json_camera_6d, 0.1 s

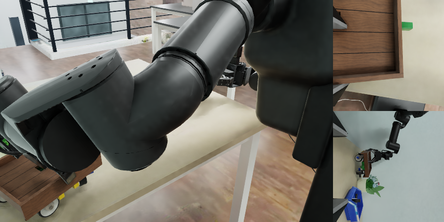R 153 -125 1050, -78 16 -61, -62 -36 69, 97. L -267 156 686, 20 69 69, 82 27 -50, 84. Camera 551, 0 -88 -47
{"right": {"position": [0.153, -0.125, 1.050], "rotation": [0.107, -0.917, -0.385, -0.621, -0.363, 0.695], "gripper": 0.097}, "left": {"position": [-0.267, 0.156, 0.686], "rotation": [0.533, -0.668, 0.519, 0.823, 0.267, -0.502], "gripper": 0.084}}

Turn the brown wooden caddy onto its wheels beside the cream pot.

{"right": {"position": [0.153, -0.125, 1.050], "rotation": [0.108, -0.917, -0.384, -0.620, -0.364, 0.695], "gripper": 0.097}, "left": {"position": [-0.271, 0.159, 0.688], "rotation": [0.537, -0.664, 0.521, 0.823, 0.274, -0.498], "gripper": 0.070}}
